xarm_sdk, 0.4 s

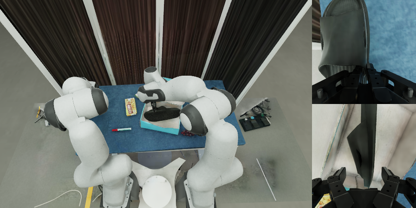R 475 45 136, -14 -3 -99, -97 -19 14, 68. L 522 478 95, 19 6 -98, -3 -100 -7, 6. Camera -149 8 1164, 53 2 -85, 2 -100 0
right.set_servo_cartesian([474.5, 44.6, 135.8, 171.8, -0.5, -79.1])
right.set_gripper_position(680)
left.set_servo_cartesian([521.6, 478.1, 94.6, -176.0, -10.8, -2.3])
left.set_gripper_position(57)

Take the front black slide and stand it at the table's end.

right.set_servo_cartesian([474.2, 44.6, 136.0, 171.8, -0.4, -79.1])
left.set_servo_cartesian([529.4, 489.3, 39.5, -174.9, -10.3, 1.8])
left.set_gripper_position(1)
